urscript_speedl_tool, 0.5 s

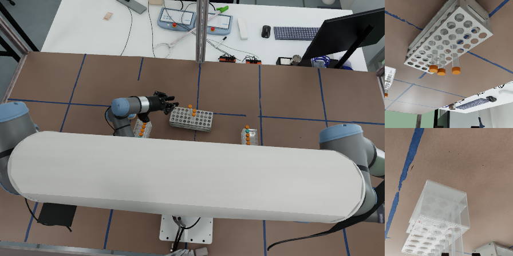R 311 1265 443, -28 71 64, -92 0 -39, 29. L -91 1123 663, 72 55 42, -51 0 86, 36. Camera 1394, 0 91 42, 100 0 0

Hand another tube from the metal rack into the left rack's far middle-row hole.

speedl(in_tool([-0.041, 0.012, -0.042, 0.17, 0.47, 0.26]), a=5) # right
rq_move(172) # right
speedl(in_tool([-0.001, 0.000, 0.000, 0.00, 0.00, 0.00]), a=5) # left
rq_move(150) # left
